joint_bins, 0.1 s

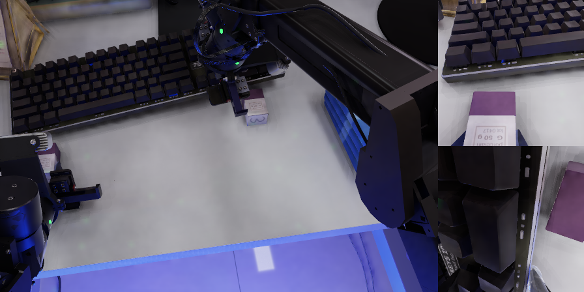R joints 17 143 132 -54 0 101, 557 -127 46, 38 12 -92, -92 -7 -39, 48. L joints -26 121 47 50 -20 -8, 466 140 14, 90 -7 -43, -8 -100 -1, 32. Camera 70 -27 611, 53 -12 -84, -23 -97 0

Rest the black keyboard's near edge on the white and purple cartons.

130 123 120 130 130 134 9 128 128 128 128 128 128 90
